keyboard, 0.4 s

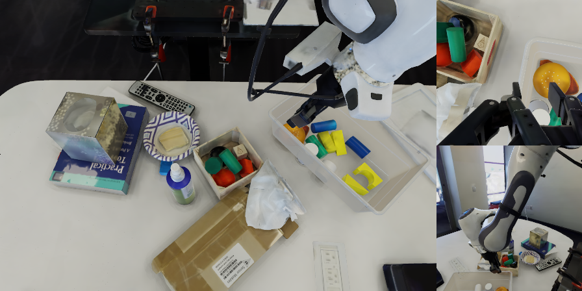R 177 529 335, -32 94 11, 65 13 75, 37. Camera 687, 0 89 45, 100 0 0

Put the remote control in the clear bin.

> a50 f2 w25 i4 q3 j2 x1
